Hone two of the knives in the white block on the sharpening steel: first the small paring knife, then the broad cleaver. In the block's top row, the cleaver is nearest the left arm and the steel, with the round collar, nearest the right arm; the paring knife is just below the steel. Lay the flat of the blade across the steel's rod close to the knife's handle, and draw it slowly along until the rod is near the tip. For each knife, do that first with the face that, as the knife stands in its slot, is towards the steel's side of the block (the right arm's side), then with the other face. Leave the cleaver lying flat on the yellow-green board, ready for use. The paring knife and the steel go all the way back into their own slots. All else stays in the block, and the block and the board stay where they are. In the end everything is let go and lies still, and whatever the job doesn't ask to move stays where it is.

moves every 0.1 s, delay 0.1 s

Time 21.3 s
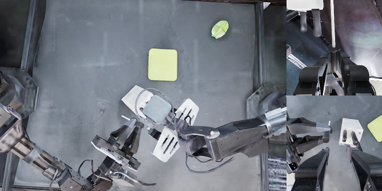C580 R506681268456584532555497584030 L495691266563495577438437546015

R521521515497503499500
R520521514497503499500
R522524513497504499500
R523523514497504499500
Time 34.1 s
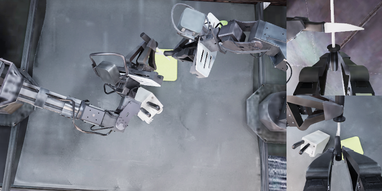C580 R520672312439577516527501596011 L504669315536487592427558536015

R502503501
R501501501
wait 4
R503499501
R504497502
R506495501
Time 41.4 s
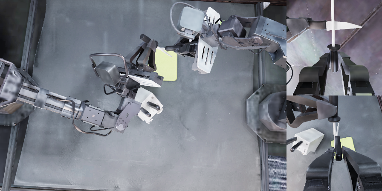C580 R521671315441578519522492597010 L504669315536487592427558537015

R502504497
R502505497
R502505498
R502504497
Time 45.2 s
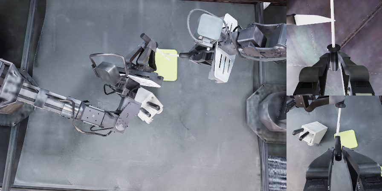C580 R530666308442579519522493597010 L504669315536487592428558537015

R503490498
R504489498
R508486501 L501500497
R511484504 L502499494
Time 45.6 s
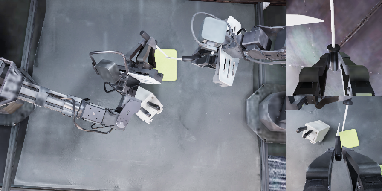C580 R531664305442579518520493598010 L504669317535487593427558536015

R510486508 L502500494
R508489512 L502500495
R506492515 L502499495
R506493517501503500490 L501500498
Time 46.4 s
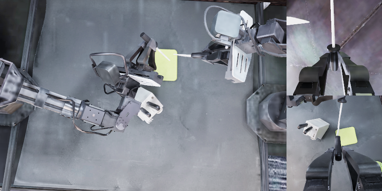C580 R536660306442579517520494598010 L504669315536487592427558536015

R502495513501503501490
R501496511
R500497510
R500497510
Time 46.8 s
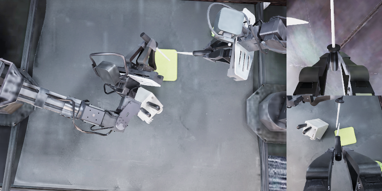C580 R537659307441579517521494598010 L504669315536487592427558536015

R500497510
R500497510
R500499509
R499500506
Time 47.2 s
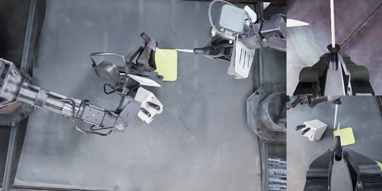C580 R537658308441578518522494597010 L504669315536487592427558536015

R499500503
hold
hold
hold
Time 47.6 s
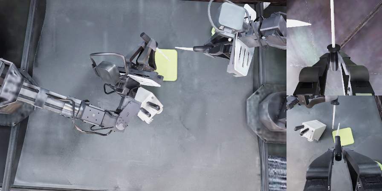C580 R537658310441579519523493597010 L504669315536487592427558536015

hold
L499500497500500501490
L497502494500501503490
R499505493498502498490 L495506488501502507490
R498509487496504496490 L492508482502502510490
R494518476494506494490 L489508477503502513490
R490525469492507493490 L487509476504503515490
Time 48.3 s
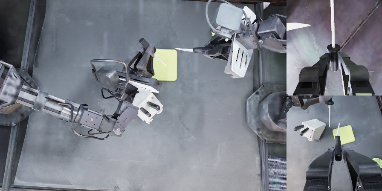C580 R537660308444581520527496596010 L503672311539488591423551539015

R490526470493506493490 L487506479504503513490
R492529471495507493490 L488506480504502512490
R493530469496509493490 L488506481505502513490
R493529468496508493490 L489506481505502513490
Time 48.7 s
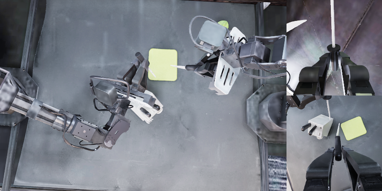C580 R533668299451586517538503592010 L499675304543489589417534545015

R494528466498508495490 L490506480505503513490
R496527466499509496490 L490506481505502513490
R496526466500507497490 L491506482505502513490
R498525465501507498490 L492505482505502513490
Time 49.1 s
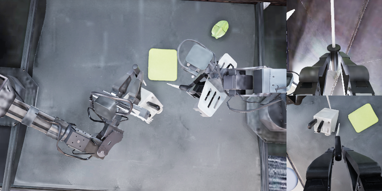C580 R529676287458589519550505587010 L496678297548489587414517549015

R499524465502507500490 L492506482505502514490
R500522465502506500490 L493507482506502513490
R497526471502505501490 L494509479507503515490
R495531479502505502490 L495512476509503518490
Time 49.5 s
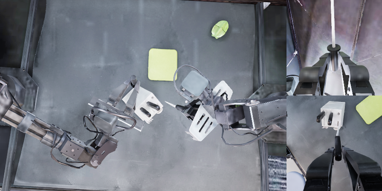C580 R528683275460589522559506581010 L494680291552490585415499552015

R493530493502502501490 L498515473510503519490
R493527504 L499515472511503519490
R495519509 L501515471511504519490
R497514510 L503513471511503518490
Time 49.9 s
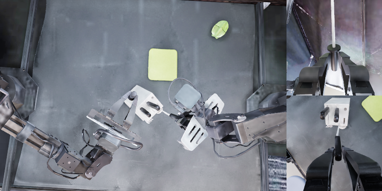C580 R524692272459588524561507579010 L492684282557491581420472553015

R501509506 L505512472510503516490
R503506503 L506510475508502513490
R503504503 L505507480506502510490
R504504503 L503504488503501506490
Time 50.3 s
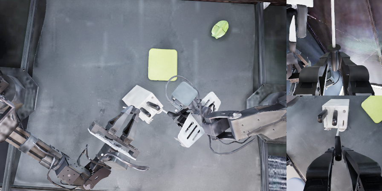C580 R523694273459588524561507579010 L493688273562491578430449550015

R504504503 L503503490503501505490
R504504503 L503503490503501505490
R502502502 L503503489502501504490
R501500501 L503503489502501503490
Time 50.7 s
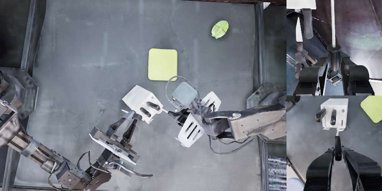C580 R524695274460588525561506579010 L494689270563492577434441548015

R501500501 L503502491502501503490
L502501493
L502500494500501502490
L502500494501501502490
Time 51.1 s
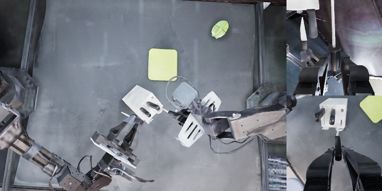C580 R524695274460588525561505579010 L495691268564492576437437546015

L502500493
L502500494
L501500496
L500499497
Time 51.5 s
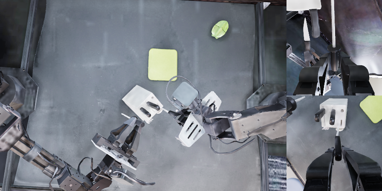C580 R524695274460588525561505579010 L495691267565492576439435546015

L500498498
L500498498
L500498498
L500498498
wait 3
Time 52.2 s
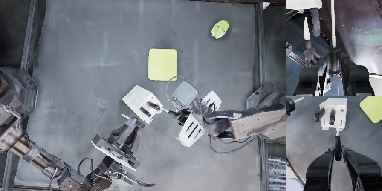C580 R524695274460588525561505579010 L495691266565492576439436546015

hold
R498501501500501500490
R497503503
R497505503
R497506504
R497508504500501500490
R497507503
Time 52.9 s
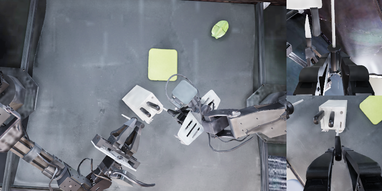C580 R523695275459588525561506579010 L495691266565492576439436546015

R498504502
R499503500
R500503500
R500503500
R499503500
R499502500
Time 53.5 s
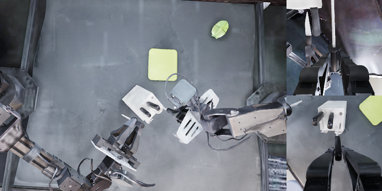C580 R523696276459588525562506579010 L495691266565492576439436546015

hold
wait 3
R500502501
R500504501
R500504502
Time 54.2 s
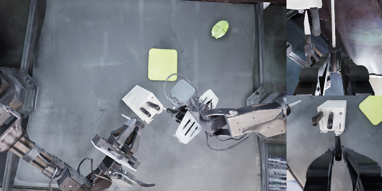C580 R523697276460588525562506578010 L495691266565492576439436546015

R499504502
R498505503
R498505503
R499503502
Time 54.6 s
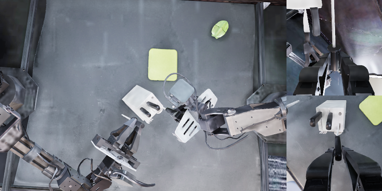C580 R523698277460588525562506578010 L495691266565492576439436546015

hold
hold
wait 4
R498504501
R495508503
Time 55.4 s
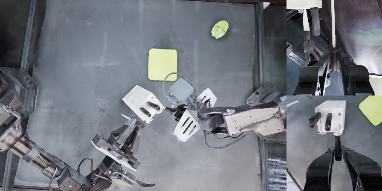C580 R522699277460588525562506578010 L495691266565492576439436546015

R494512506
R494513507
R494514507
R494512506
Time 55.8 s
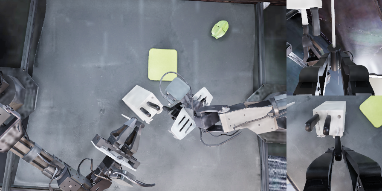C580 R520703279459588525562506578010 L495691266565492576439436546015

R496509504
R497508503
R497507503
R496507504
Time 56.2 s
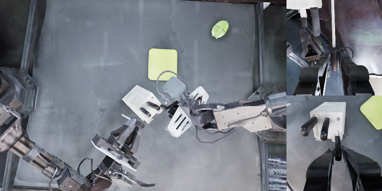C580 R519707280459588525562506578010 L495691266565492576439436546015

R498505503
R498505503
R498505503
R499504502
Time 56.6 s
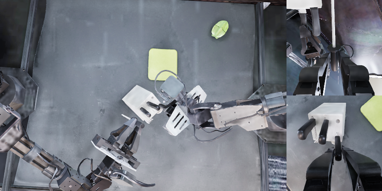C580 R518708281459588525562506578010 L495691266565492576439436546015

R500502501
hold
hold
R500500501500501500522
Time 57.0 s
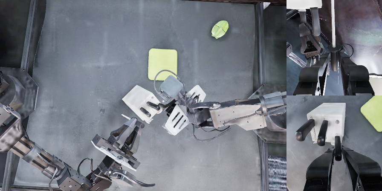C580 R518709282459588526562506578010 L495691266565492576439436546015

R500500501500501500522
R500501500500500499517
hold
hold
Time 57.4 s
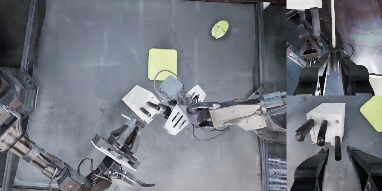C580 R518709282460588526562505578031 L495691266565492576439436546015

hold
R499498499
R499498499
hold
R498498499
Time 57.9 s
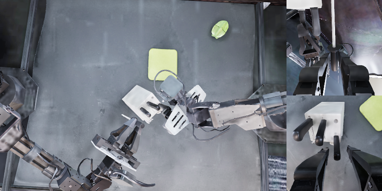C580 R518710282461588526563505578031 L495691266565492576439436546015

R498498499
hold
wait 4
R503494499
R507488496
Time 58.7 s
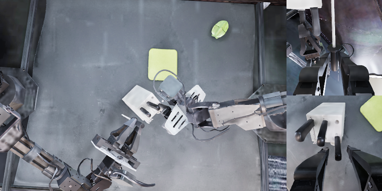C580 R518709282461588526563505578031 L495691266565492576439436546015

R511474492
R515463488
R501456480502497502500
R486452476505495502500
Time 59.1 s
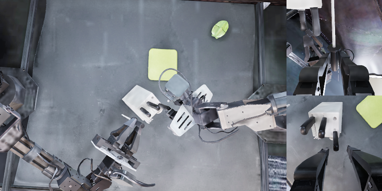C580 R521701280461588527563504577031 L495691266565492576439436546015

R475453472507493501500
R471456470507493500500
R470457468507493500500
R472457467507493500500
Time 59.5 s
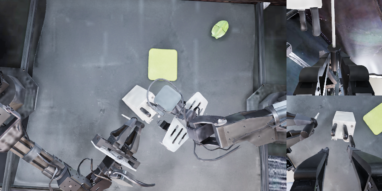C580 R512685271459586530557499582031 L495691266565492576439436546015

R481473476505495500500
R488488487503497501500
R491497495
R491499496
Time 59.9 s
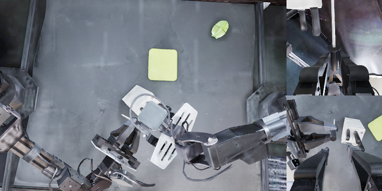C580 R505677264458585532553494585031 L495691266565492576439436546015

R492499496502499501500
R494499497
R497498498
R499497498
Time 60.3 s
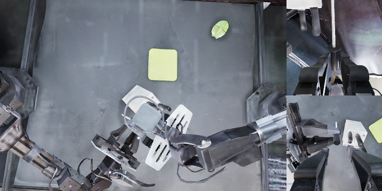C580 R502677264458584533553493585031 L495691266565492576439436546015

R500497498
R501498497
R501498497
R501498498
R501498499
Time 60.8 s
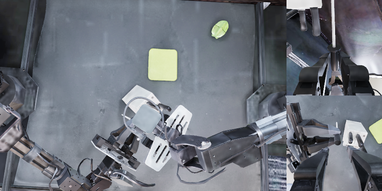C580 R502677263457584533552493585031 L495691266565492576439436546015

hold
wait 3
R498506505500501500500
R496511509501502500500
R496514512501502499500
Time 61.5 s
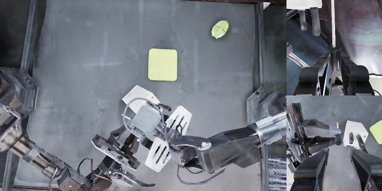C580 R502677263456584533552493585031 L495691266565492576439436546015

R495516512501503498500
R494517511501503498500
R495518509
R496517507
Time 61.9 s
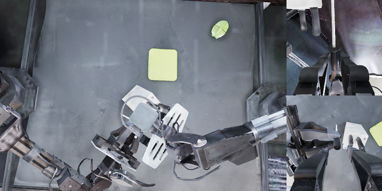C580 R500680265456583534552493585031 L495691266565492576439436546015

R497514507
R496512505500501499500
R495511501
R495511500500500499500
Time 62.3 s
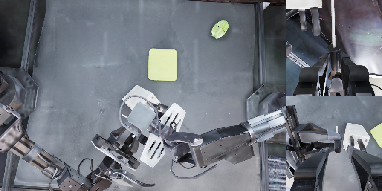C580 R499682265456583534552493585031 L495691266565492576439436546015

R497510501
R498508501
R499507502
R500508503
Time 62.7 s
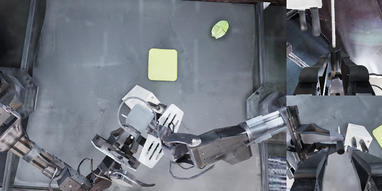C580 R498683265455583533551493586031 L495691266565492576439436546015

R500507503
R500507503
R500506502
R500504503
R500503503
R500501502
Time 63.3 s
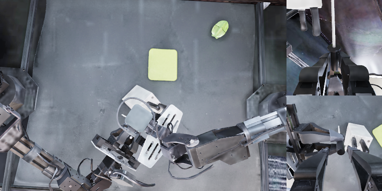C580 R498684265456583534552492585031 L495691266565492576439436546015

hold
hold
hold
R500499500500500500469
R501500500500500500469
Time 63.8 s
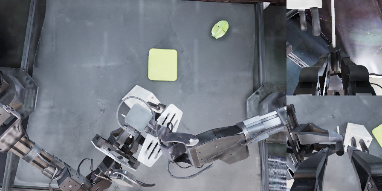C580 R498684266457583534552492585025 L495691266565492576439436546015

R500500499500500500482
R500500498500500500486 L501500502
R500499499500500500486 L501500502
R500499500500500500486
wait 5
L500500501500500500518
L500500501500500500518
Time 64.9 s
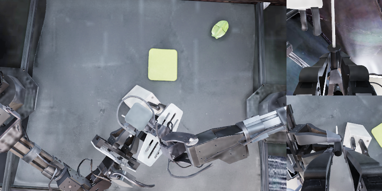C580 R498684266457584534553492585014 L495691265565493575439436546015

L500500501500500500514
hold
L499500497
L499500497
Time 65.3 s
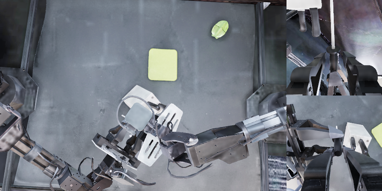C580 R498684266457584534553492585014 L495691267565493576439436546031

L499500498
L495501491
L490502485
R500499503500499500490 L490514486499503501500
R500498506500497499490 L492525489498506501500
R502496511501495497490 L497535503497508503500
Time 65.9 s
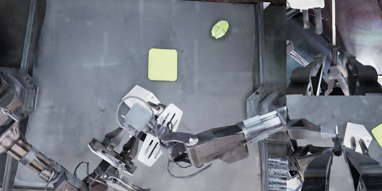C580 R498685266457584534551492585014 L493692263567493574439437549031

R503494517501495496490 L501541514496509504500
R503492518500495497490 L504540520497508505500
R505487525500490496490 L508529525498505504500
R508484531501485494490 L511522527498503504500
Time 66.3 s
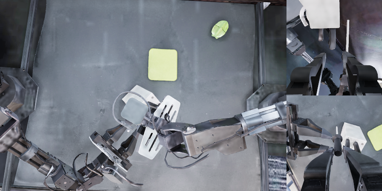C580 R498685270460586532543487590014 L493704266575499566447438558031

R509483535501483494490 L508513518
R510484532500482495490 L503507510
R510484527500481497490 L500503503
R510486523500481498490 L499503501
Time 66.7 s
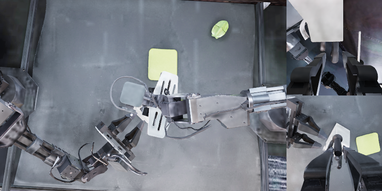C580 R501681281461589524519482597014 L496708271576502565450438561031

R510488519500480500490 L499502502
R511490517501480500490 L499502501
R511491515502480502490 L499501501
R511493512502480503490
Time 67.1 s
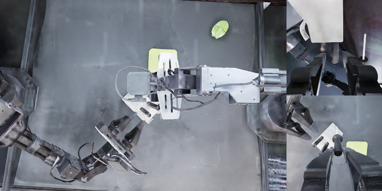C580 R503677288456589516492478597014 L496708271576502565450438560031

R509495509502480504490
R509496507503480504490
R509498505503481505490
R509499503504481506490
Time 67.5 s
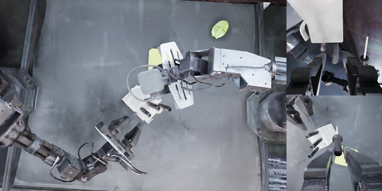C580 R506674292449586509467472590014 L496708271576502565450438560031

R508501501504482507490
R507503500505482507490
R507505497506483508490
R507507496506483508490
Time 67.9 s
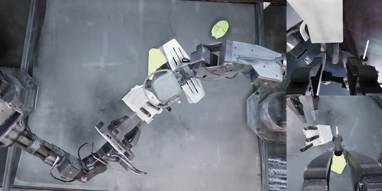C580 R508674292441581503449460576014 L496708271576502565450438560031

R506509495505486507490
R506510496503490505490
R506509495503492505490
R505508495502494504490
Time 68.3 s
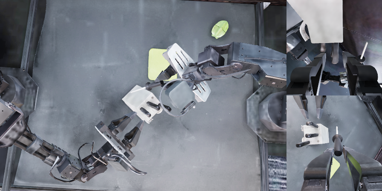C580 R510676290435576499440449561014 L496708272576502565450438560031

R504508496501496502490
R503507496500497501490
R503507497
R503505498
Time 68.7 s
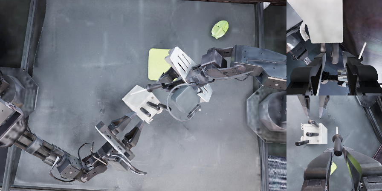C580 R511677290432573498438444555014 L496708272576502565450438560031

R502504498
R502504498
R503504498
R502503499
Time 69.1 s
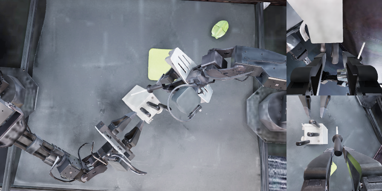C580 R511678289432573497438444555014 L496708272576502565450438560031

hold
hold
hold
hold
